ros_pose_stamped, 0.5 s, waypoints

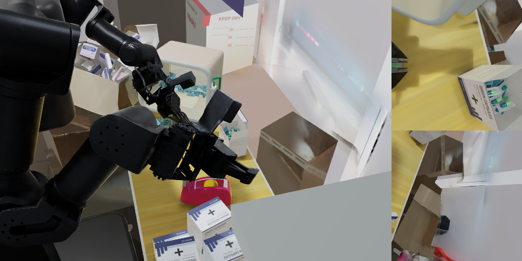R 356 -332 296, 78 20 -59, 26 -97 1, 107. L 380 98 53, 49 -23 -84, -43 -90 0, 7. Camera 55 -836 877, 27 71 -65, 93 -36 0
right_pose: {position: {x: 0.3558, y: -0.3316, z: 0.2959}, orientation: {x: -0.883, y: -0.116, z: -0.452, w: 0.056}}
right_gripper: {position: 0.1066}
left_pose: {position: {x: 0.3802, y: 0.0983, z: 0.0530}, orientation: {x: 0.936, y: -0.211, z: 0.274, w: 0.063}}
left_gripper: {position: 0.0065}

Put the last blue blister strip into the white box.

left_pose: {position: {x: 0.4356, y: 0.0237, z: 0.1259}, orientation: {x: 0.950, y: -0.101, z: 0.293, w: 0.029}}
left_gripper: {position: 0.0005}
